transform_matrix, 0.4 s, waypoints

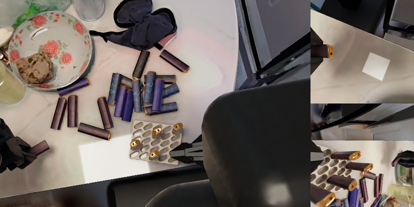R 140 45 30, 8 82 -56, 100 -9 1, 0. L 184 370 71, -7 -18 -98, 89 43 -14, 21. Camera 69 109 874, 22 -3 -97, -15 -99 0
right matrix: 0.045 0.995 0.084 0.140 0.559 -0.094 0.824 0.045 0.828 0.010 -0.561 0.030; gripper: 0.000
left matrix: -0.446 0.893 -0.069 0.184 0.886 0.429 -0.177 0.370 -0.129 -0.140 -0.982 0.071; gripper: 0.021

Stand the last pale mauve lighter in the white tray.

right matrix: 0.057 0.995 0.081 0.138 0.574 -0.099 0.813 0.041 0.817 0.000 -0.577 0.023
left matrix: -0.744 0.608 -0.277 0.200 0.658 0.738 -0.148 0.310 0.115 -0.292 -0.950 0.099; gripper: 0.015
